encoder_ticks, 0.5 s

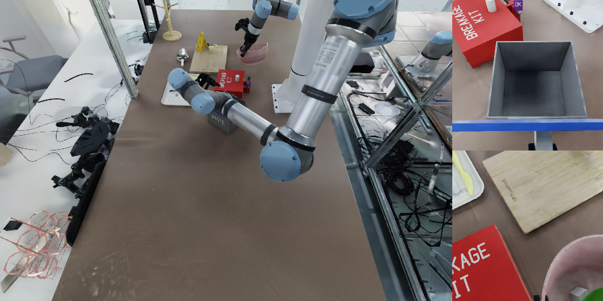R joints 16 -63 129 -118 82 111, 318 -191 182, 29 -18 -94, -54 -84 -1, 5. L joints -57 -113 -95 -100 -156 78, 484 290 193, -31 -39 -87, -79 61 0, 15. Camera 377 1125 1005, 2 -58 -81, -100 -3 0
2227,1327,3511,701,2978,3311,5,1397,759,969,913,269,2931,15

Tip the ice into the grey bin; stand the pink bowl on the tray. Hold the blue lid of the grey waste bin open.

2273,1552,3402,844,3143,3157,0,1397,759,969,913,269,2931,0
